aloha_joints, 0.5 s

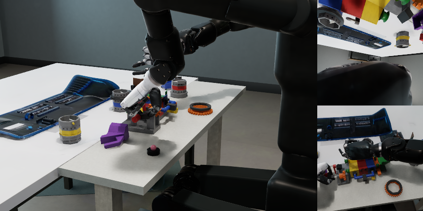R joints -76 -20 87 20 -94 6 -21, 512 121 180, 75 46 -48, -57 81 -11, 64, tips -34 76 169, -36 156 179, -33 94 115, -52 95 113, -70 99 108. L joints -95 48 -141 -23 -74 18 49, 411 206 66, -4 -43 -90, 99 12 -10, 17, tips 4 94 163, 5 136 175, 14 99 111, 32 102 111, 50 107 111. Camera -226 1169 466, 50 -81 -30, -85 -53 0
[-1.663, 0.840, -2.453, -0.404, -1.288, 0.312, 0.853, 0.20, 0.004, 0.094, 0.163, 0.005, 0.136, 0.175, 0.014, 0.099, 0.111, 0.032, 0.102, 0.111, 0.050, 0.107, 0.111, -1.332, -0.351, 1.511, 0.355, -1.648, 0.112, -0.363, 0.75, -0.034, 0.076, 0.169, -0.036, 0.156, 0.179, -0.033, 0.094, 0.115, -0.052, 0.095, 0.113, -0.070, 0.099, 0.108]

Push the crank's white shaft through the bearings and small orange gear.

[-1.663, 0.816, -2.443, -0.404, -1.309, 0.321, 0.868, 0.00, 0.004, 0.093, 0.163, 0.005, 0.135, 0.175, 0.014, 0.099, 0.111, 0.032, 0.102, 0.111, 0.050, 0.107, 0.111, -1.332, -0.351, 1.511, 0.355, -1.648, 0.112, -0.363, 0.80, -0.034, 0.077, 0.169, -0.036, 0.156, 0.179, -0.033, 0.094, 0.115, -0.052, 0.095, 0.113, -0.070, 0.099, 0.108]
